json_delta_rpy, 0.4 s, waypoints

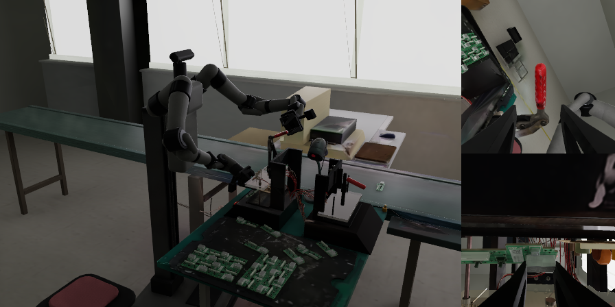R 376 -85 113, 85 -17 -51, 20 98 0, 24. L 491 -35 375, -6 -99 -10, -49 -6 87, 40. Camera 816 -1661 864, -31 89 -34, 94 33 0

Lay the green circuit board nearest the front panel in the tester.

{"right": {"position": {"x": 21.3, "y": 3.0, "z": -9.8}, "rotation": {"roll": 0.4, "pitch": -0.3, "yaw": 0.9}, "grip": 0.24}, "left": {"position": {"x": -1.3, "y": -4.7, "z": 0.2}, "rotation": {"roll": 0.2, "pitch": -0.2, "yaw": -0.2}, "grip": 0.44}}
